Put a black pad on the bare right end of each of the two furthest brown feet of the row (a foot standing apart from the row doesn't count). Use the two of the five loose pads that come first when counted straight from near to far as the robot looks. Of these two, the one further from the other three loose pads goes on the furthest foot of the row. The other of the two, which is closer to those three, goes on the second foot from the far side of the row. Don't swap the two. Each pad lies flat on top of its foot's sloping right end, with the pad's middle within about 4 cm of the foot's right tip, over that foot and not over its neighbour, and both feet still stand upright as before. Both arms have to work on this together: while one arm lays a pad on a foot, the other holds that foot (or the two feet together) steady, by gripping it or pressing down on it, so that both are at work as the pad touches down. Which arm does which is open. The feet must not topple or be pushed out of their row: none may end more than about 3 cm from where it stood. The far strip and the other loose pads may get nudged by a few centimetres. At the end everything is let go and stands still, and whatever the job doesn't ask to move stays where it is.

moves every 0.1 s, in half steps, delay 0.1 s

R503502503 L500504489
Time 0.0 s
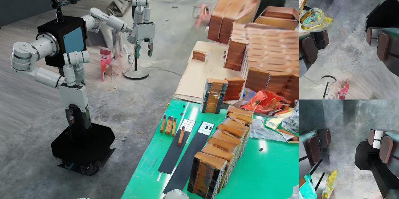C534 R391762573501600500406501533101e386717621 L487738769492600499410492457102e472695807 E500545

R512504508502504499500 L500504478497502499500
R512506508 L499504475e504482526
R509502507e494512490 L499502487e507472540
R509502507500502500500e493514488 L503500492499502498500
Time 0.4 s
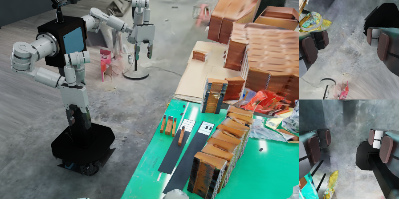C534 R392763574501600500406501535101e385718621 L487740764492600497410491458102e472695808 E500545

R508504503500504500500 L502502482
R512506508 L499506477
R512506508501504497500 L499506477497502499500e504488509
R513504510 L499506477e502488512
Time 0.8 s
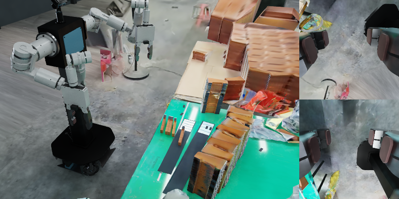C534 R393764574501600499407501538101e384720621 L486741760493600496409492459102e472693809 E500545

R513504510500502500500 L503506480499502498500
R510504509500504500500 L500504478
R513506510 L500504478498502501500
R515508511502504499500 L499506477
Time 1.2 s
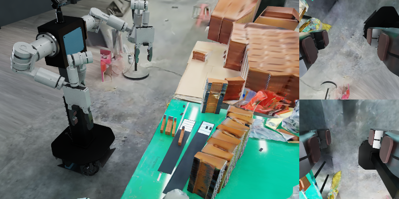C534 R395765575501600499409501541101e384720624 L486742755493600494409491460102e473693809 E500545

R515508511502506499500 L499506477497502499500
R515506511 L499506477
R513506512502504499500e497504503 L499506477499504498500
R513508512502506499500e495504504 L499506475
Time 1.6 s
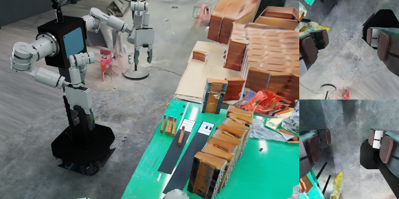C534 R397767576501600499410501544101e383720626 L486744749493599492408491461102e472694806 E500545

R514508509 L499506477497502499500
R514506509502502499500 L501504480
R513506512502504499500 L500504483497502499500
R515506511502506499500 L499504477
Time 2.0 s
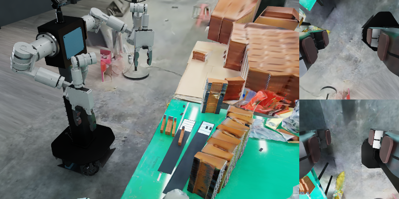C534 R399769577500600499412501547101e383721627 L485745744493599490408490463102e472696804 E500545

R515506511502506499500e492514490 L499506477497504499500e496510478
R515508511500504500500e490520485 L499506477e496512478
R511508506500504500500 L499506475498502501500
R513508512502506499500 L499506475497504499500
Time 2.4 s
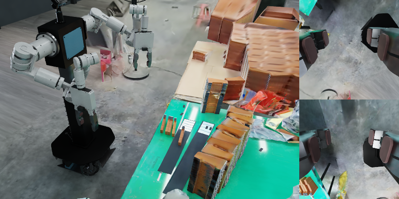C534 R402771579500600499414501551101e381723626 L485747739493599488407490465102e471698800 E500545

R515508511 L499506475
R513506512501502497500e491516488 L499504481499502498500
R513506512502504499495e491518482 L500504483497502499495
R510506505500506500495 L500506478497504499495
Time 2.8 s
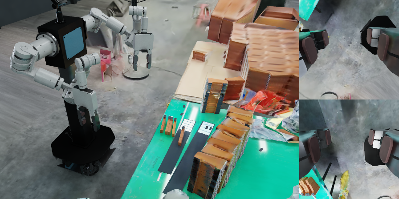C534 R404772581501600500416501554097e380725627 L484748733494599486407489466098e471699798 E500545

R513506510500506500500 L499508477497504499500
R515508511500504500500 L498506477
R515508511502504499500e492512490 L498506477497502499500e495510483
R514506514502506499500e492514486 L499506475496504500500e493512483
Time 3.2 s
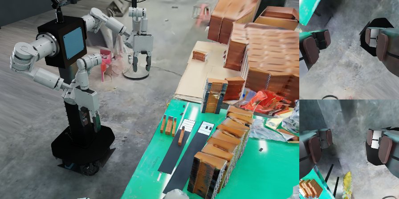C534 R406774582501600499418501558096e379726627 L484750728494599484406489468097e470701796 E500545

R514506508500506500500 L499508475
R512506508 L499504481499502498500
R511506513502502499495 L499504481497504497495
R513506512502506499495 L500506478497504499495
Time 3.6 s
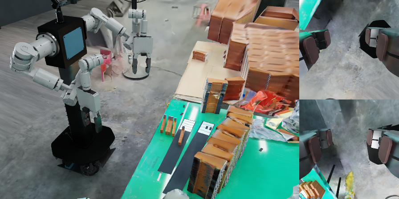C534 R408776583500600499421501561093e378728626 L483752723494598481405488470094e469703793 E500545

R513506512e495506498 L499508477497502499500
R514508514502504499500e494508496 L499506477497502497500
R513508510500506500500 L498506477497504499500
R513506512502506499500 L498506477497504499500
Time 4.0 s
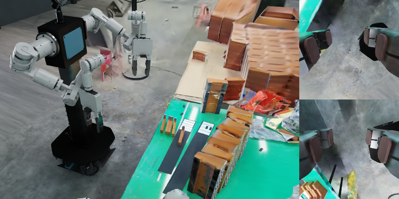C534 R411778585500600499423500564091e378728626 L482753717494597479405488472090e468705792 E500545

R513506512502504499500 L499508477497504499500
R513506510499504498500 L499506481
R511506513502504499495 L499506481497502499495
R512506515502504499495e497504497 L498506477495504498495
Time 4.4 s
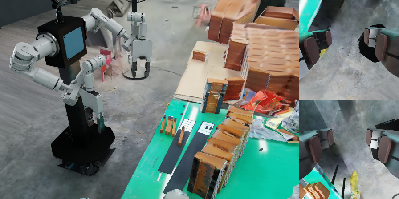C534 R412780585500600499426501567088e377729628 L482755712494597476404487475088e467706790 E500545

R513506512502506499500e497506497 L498506477495504498500
R513508510500504500500 L499508477
R515506511500504500500 L499508477497504499500
R514506514502506499500 L498506477496506500500
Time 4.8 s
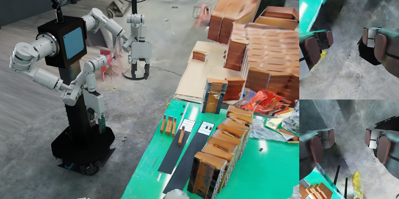C534 R415781587500600499429501570085e376729628 L481757706494596473403487477084e466708789 E500545

R513508512502506499500 L498506477497504499500
R511506511 L499506481497502499500
R511504513502504499495 L499506481497504497495
R514506514502506499495 L498508479497504497495
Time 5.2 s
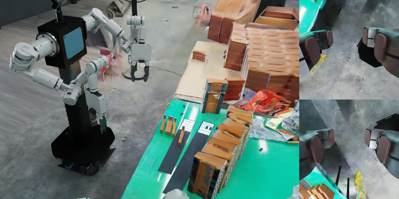C534 R417783588500600499432501573082e376729630 L480758701493595470403487480081e465710788 E500545

R514508514502504499500e497504497 L497508475496504500495
R512506515502504499500e497506497 L497506475496504500495
R510506509500506500500 L498506477497504497500
R513508512502506499500 L498508477497504497500
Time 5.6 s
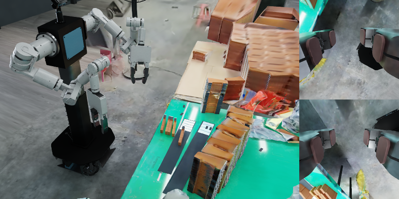C534 R419785590500600499435500576080e376730630 L479760696493594466402487483072e464712787 E500545

R514508514502504499500 L498508477497504499500
R511504513502504499500 L499506481497504499500
R511504513502504499495 L499506481497504497495
R513506512502504499495 L498508479495504498495
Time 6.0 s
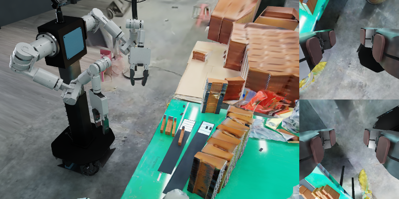C534 R421786591500600499438501578077e375730631 L478762691493593464402487486068e463713786 E500545

R514506514500506500495 L495508476496504500496
R512506515500506500495 L495508476496504500500
R512508515502504499500e498502501 L497508475495504498500
R511508513502504499500e497502499 L498508477497504497500
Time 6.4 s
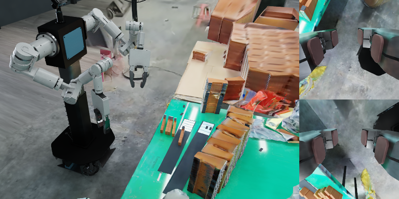C534 R423788593500600499441501581068e375729633 L477763685492591460402487489060e462716786 E500545

R513506512502506499500 L498508477497506497500
R511504513 L497506482
R511504511502504499495 L497508482496504500495
R511506513502506499495 L498508477495504498495
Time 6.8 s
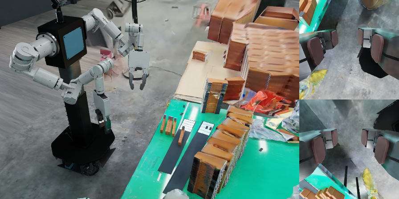C534 R425790594500600499444500583065e375730633 L476765680492590457401488492056e460717785 E500545

R512506515502504499495 L498508477495504498495
R512506515500504500495 L495508476495504498500
R512508515500506500500 L496508478496504500500
R512508515502506499500 L495508476496506500500
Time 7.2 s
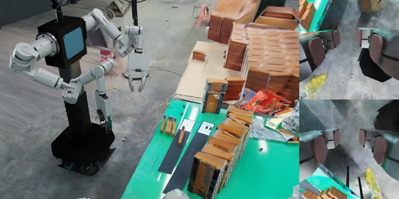C534 R427792595500600499448501585058e375729635 L475766674492588453401488495049e459720785 E500545

R512506515 L498510477495504498500
R511504513502504499500 L497506482497504497500
R511504513502506499495 L495506483497504499495
R511506513502504499495e499502496 L496508478495506498495
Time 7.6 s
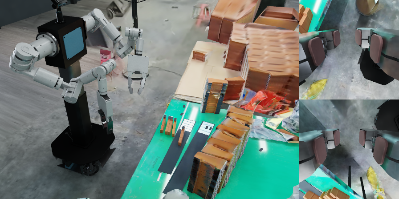C534 R429793597500600499451501587055e375729636 L473768670491586450401488498045e457722784 E500545

R511506513502504499495e499504496 L498508477495506498495
R511504511502504499495 L496510478495504498495
R511506513502504499500 L495510476495504498496
R512506515500506500500 L495510476495506498500
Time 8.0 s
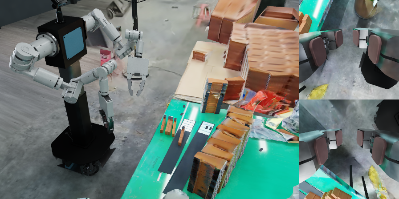C534 R431795598500600500455500589046e374729636 L472770664490584446401489502031e455724784 E500545

R510506515 L495508476495506498506
R510504513502504499500 L497508482496504500500
R508502510502504499495 L497508482496504500495
R508502510502502499495 L497508482497504497495
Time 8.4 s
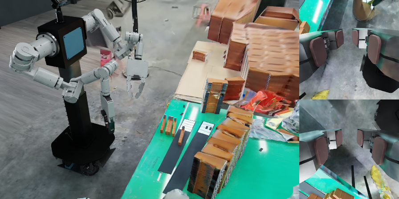C534 R432797600500600499458500591043e374729636 L471771659488581443401490506027e454726783 E500545

R509502512502502499496 L495506483497504497495
R508502510 L495506483495504498500
R506502510502502499500 L498506484497504499505
R506502510 L499506487497504499500
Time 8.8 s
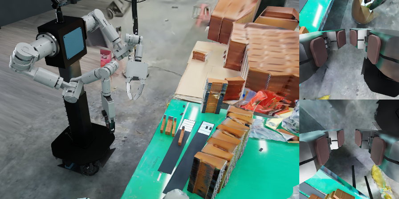C534 R433798600499600499459500591036e374729637 L470773655488579440401491509019e452728783 E500545

R508500510502502499500 L499506487
R508500510 L498506490497502499500
R505500509502502499500 L499504492
R505500509 L499504492499504498500
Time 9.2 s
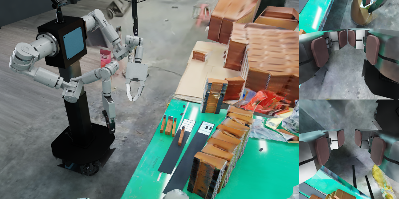C534 R434798601499600500461500592036e374729637 L469774652487578438401491510018e451729782 E500545

R505500509 L499502492
R505498509500502500500 L500502496499502498500
R504498509 L502502495497502499495
R505500509 L502502495499502498495
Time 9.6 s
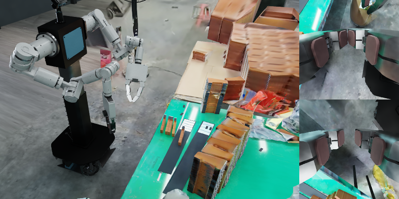C534 R434799601499600500462500593036e374729637 L468774650486577438401492512015e451729782 E500545

R505500507 L500502496
R503498507 L500502496499502498500
R505498509 L501502497
R505498509502502499500 L501502497
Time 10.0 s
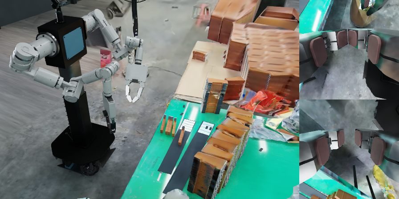C534 R434799602499600499462500593036e374729638 L468774649486576437401492513012e451730782 E500545

R505498507 L501502497
R503500507 L501502497499502498500
R503500507 L503502497
R505498507 L501502497
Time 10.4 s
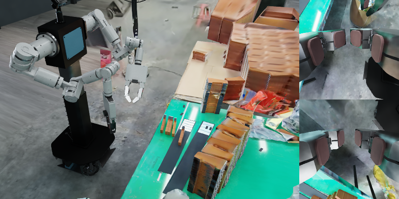C534 R435799602499600499463500593036e374728638 L468775648486576436401492513012e450730782 E500545

R505498509 L501502497499502498500
R505498509 L500502496497502499506
R503498507502502499500
R503498507 L501502497
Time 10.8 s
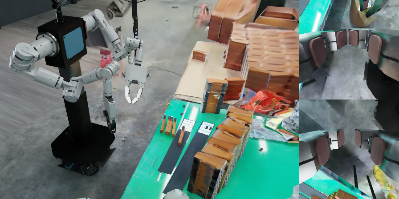C534 R435799602499600499463500593036e374728638 L467775647485575436401493514012e450730782 E500545

R505500509
R505500507
R503498507
R503496507
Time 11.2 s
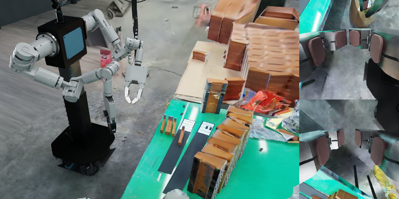C534 R435800602499600499464500593036e374728638 L467776647485575436401492514011e450731781 E500545

R502498506
R501498504
R501498504
R503498503
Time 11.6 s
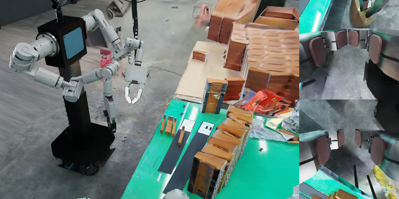C534 R435800602499600500464500593036e374728638 L467776647485575436401493514012e450730781 E500545

R504498505
R501498504
R501500504
R501500504
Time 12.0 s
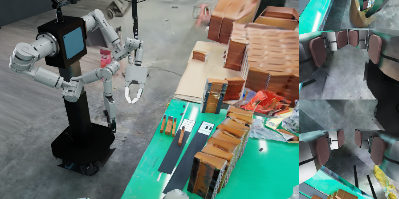C534 R435799602499600500464500593036e375728638 L467776647485575436401493514012e450730781 E500545

R501498504
R501498504
R501498504
R503498503
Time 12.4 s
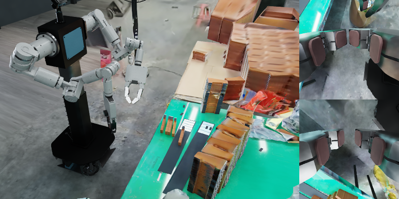C534 R435799602499600500464500593036e375728638 L467776647485575436401493514012e450730781 E500545

R504498505
R501498504
R501498504
R501500504
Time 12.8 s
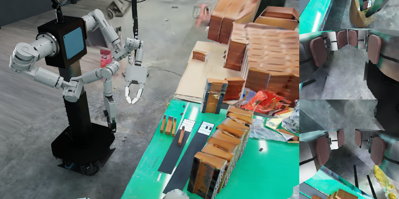C534 R435799602499600500464500593036e375728638 L467776647485575436401493514013e450730781 E500545

R501500504
R501498504
R503498503
R504498505
R502498506
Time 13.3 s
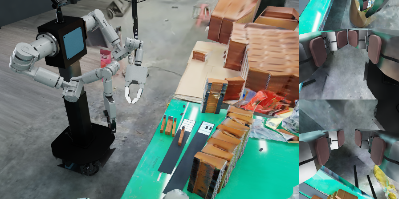C534 R435799602499600500464500593036e375728638 L467776647485575436401493514012e450730782 E500545

R501498504
R501498504
R501498504
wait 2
B502503507
B504507513
B506510517
B508512520
B509513522
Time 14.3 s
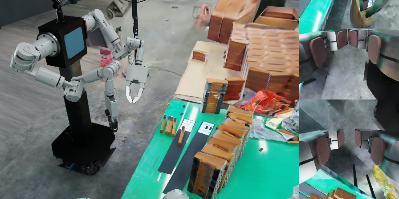C534 R438799605499600500462500593036e377728640 L469776650486575435401493513013e450730784 E500545

B509513523
B509513523
B509514523
B509513523
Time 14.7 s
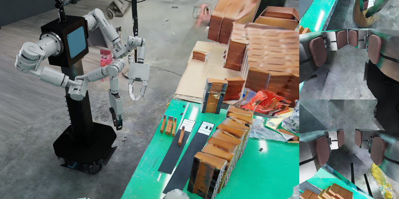C534 R445799611500600500459500591036e382728643 L475776657489575435401493509013e450730790 E500545

B509514523
B509513523
B509513523
B509513523
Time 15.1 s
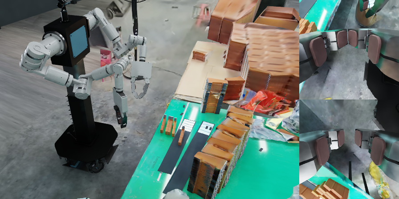C534 R452799617500600500455500589036e388728647 L480776664491575435400493505013e450730797 E500545

B509513523
B509513523
B509514523
B509514523
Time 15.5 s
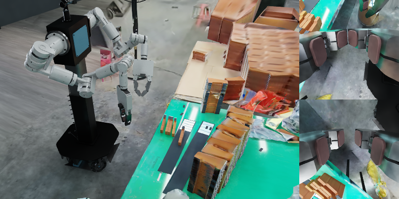C534 R458799624500600500452500588036e394728651 L485776672494575434400493501013e449730803 E500545

B509513523
B509513523
B509513524
B509513524
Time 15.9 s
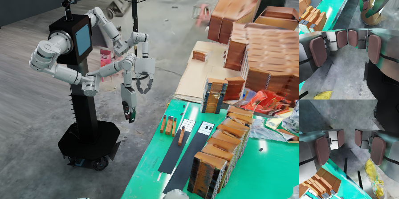C534 R465799631500600500448500586036e399728656 L489776680496575434400493498013e449730810 E500545

B509513523
B509513523
B509513523
B509513523
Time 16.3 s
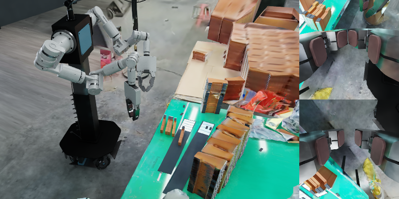C534 R471799638500600500445500584036e404728660 L493776688499575434400493494013e448730816 E500545

B509513523
B509513523
B509513523
B509513524
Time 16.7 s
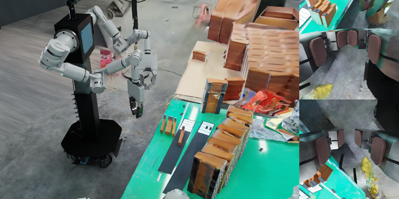C534 R477799646500600500442500581036e409728665 L497776696501575434401493490013e447730822 E500545

B509513524
B509513524
B509513524
B509513523
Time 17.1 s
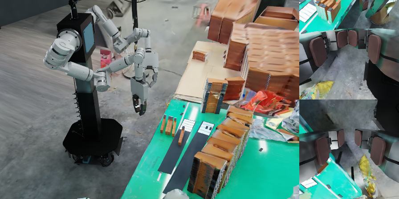C534 R482799653500600500439500579036e414728670 L501776705504575434401493486013e446730829 E500545

B510513523
B510513523
B510513523
B509513523
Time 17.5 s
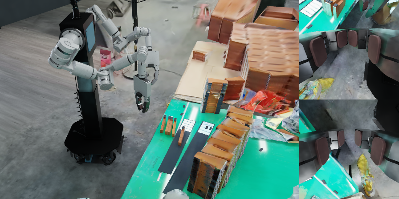C534 R488799661500600500436500577036e419728675 L504776713506575434402493482013e444730835 E500545

B509513523
B509513523
B509513523
B509513523
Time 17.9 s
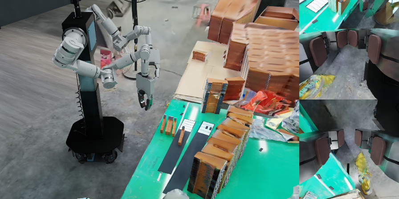C534 R492799669500600500433500574036e423728681 L507776722509575435403493478013e442730841 E500545

B509512523
B512508520
B515503516
B517499513
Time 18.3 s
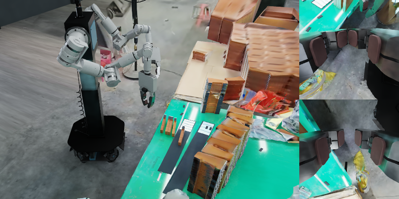C534 R497799677500600500430500571036e427728686 L509776730511575435404493475013e441730847 E500545

B519496510
B519496509
B519495508
B519496508
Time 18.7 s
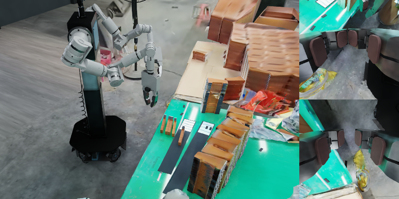C534 R503799679500600500429500570036e433728686 L514776732513575435404493473013e443730848 E500545

B520495508
B520495508
B520495507
B519496507
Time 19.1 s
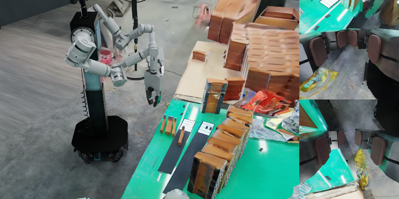C534 R508799679500600500428500569036e438728686 L519776733514575435404493472013e446730848 E500545

B519496508
B519496508
B519495508
B519495508
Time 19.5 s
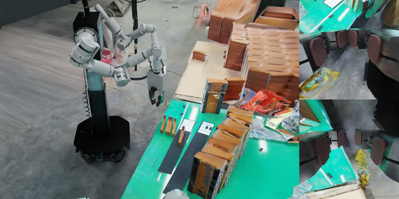C534 R514799680500600500427500568036e444728686 L524776734514575436405493470013e450730848 E500545

B519495507
B519496507
B520496507
B520496508
